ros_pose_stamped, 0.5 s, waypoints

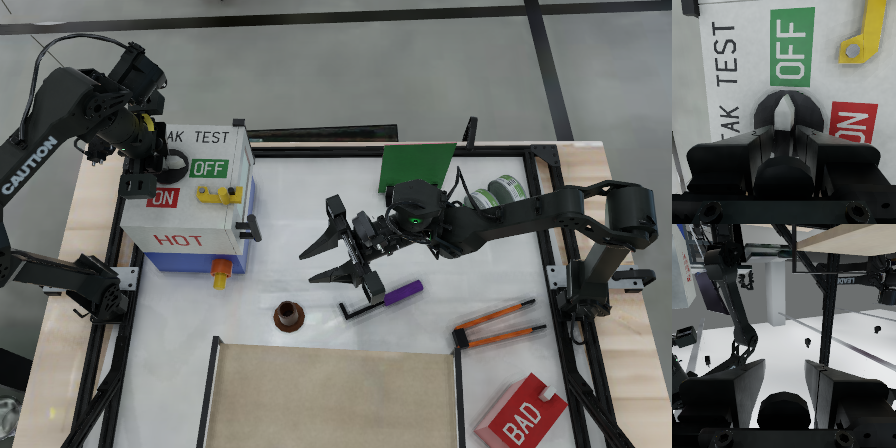R -8 51 266, -39 92 0, -92 -39 1, 36. L 201 313 251, 20 -15 -97, -98 1 -21, 17. Camera -304 9 1034, 43 0 -90, -1 -100 -1
right_pose: {position: {x: -0.0078, y: 0.0512, z: 0.2664}, orientation: {x: -0.586, y: 0.393, z: 0.593, w: 0.388}}
right_gripper: {position: 0.0358}
left_pose: {position: {x: 0.2005, y: 0.3135, z: 0.2512}, orientation: {x: -0.691, y: 0.711, z: -0.126, w: 0.019}}
left_gripper: {position: 0.0172}

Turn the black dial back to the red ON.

right_pose: {position: {x: -0.0078, y: 0.0512, z: 0.2664}, orientation: {x: -0.586, y: 0.392, z: 0.593, w: 0.389}}
right_gripper: {position: 0.0359}
left_pose: {position: {x: 0.2013, y: 0.3134, z: 0.2512}, orientation: {x: -0.537, y: 0.833, z: -0.120, w: 0.049}}
left_gripper: {position: 0.0022}
